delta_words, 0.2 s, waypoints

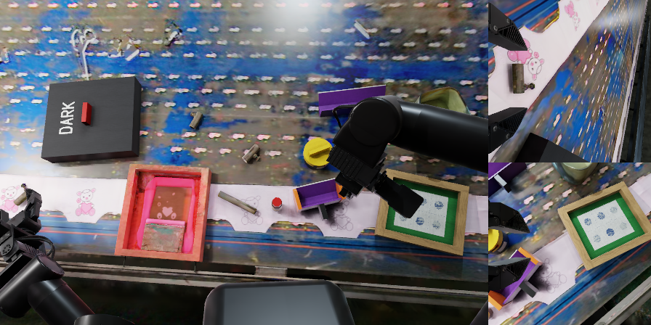R 206 856 199, 21 97 8, -63 20 -75, 38. L -736 952 188, -57 50 65, 75 0 66, 83. Camera 1015, -8 95 29, 100 8 0

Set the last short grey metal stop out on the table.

R right 0 tipaway 0 open 1 L left 3 down 3 away 4 tipaway 0 open 1
